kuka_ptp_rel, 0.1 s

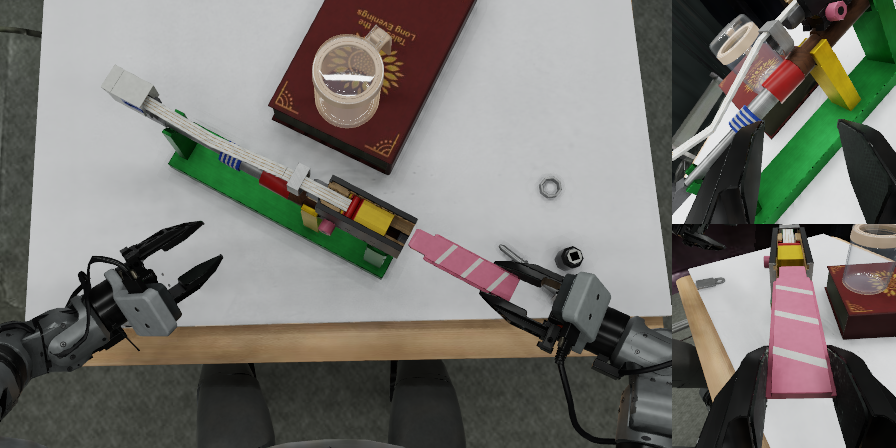R joints 17 -35 -16 -3 27 -2 73, 202 -182 164, 49 83 -25, 86 -51 -4, 31. L joints -45 69 -102 23 -15 -60 24, 259 127 140, 54 -81 -21, -74 -35 -57, 41. Camera 125 -11 952, 18 -1 -98, -4 -100 0

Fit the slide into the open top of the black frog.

R: PTP_REL {A1 -0.20, A2 0.07, A3 0.43, A4 -0.54, A5 -0.16, A6 0.57, A7 -0.55}
R: GRIP(0.0)
L: GRIP(41.6)
